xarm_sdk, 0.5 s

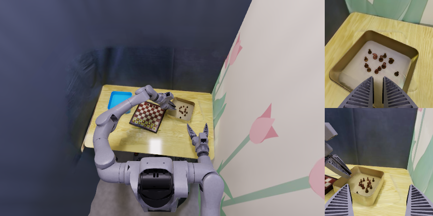R 354 -258 172, 93 0 -36, 1 -100 1, 119. L 538 -113 78, 7 -58 -81, -99 -15 3, 19. Camera -95 -33 1272, 47 1 -88, 0 -100 -1
right.set_servo_cartesian([353.7, -258.1, 171.9, 177.6, -68.9, 2.7])
right.set_gripper_position(844)
left.set_servo_cartesian([538.5, -112.6, 77.9, 177.9, -36.0, -80.0])
left.set_gripper_position(134)

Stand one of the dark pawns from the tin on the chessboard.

left.set_servo_cartesian([548.2, -127.2, 64.2, 179.2, -33.4, -89.4])
left.set_gripper_position(131)
